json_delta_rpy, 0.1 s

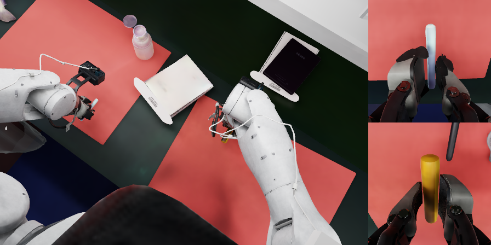R 462 24 42, 5 5 -100, 9 -99 -5, 18. L 256 405 47, 18 0 -98, -1 -100 0, 9. Camera 188 5 1029, 20 14 -97, 57 -82 0

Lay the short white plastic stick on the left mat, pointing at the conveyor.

{"right": {"position": {"x": -1.0, "y": 0.5, "z": -6.2}, "rotation": {"roll": -0.7, "pitch": 0.1, "yaw": -0.4}, "grip": 0.00}, "left": {"position": {"x": -1.1, "y": 0.9, "z": -7.0}, "grip": 0.00}}
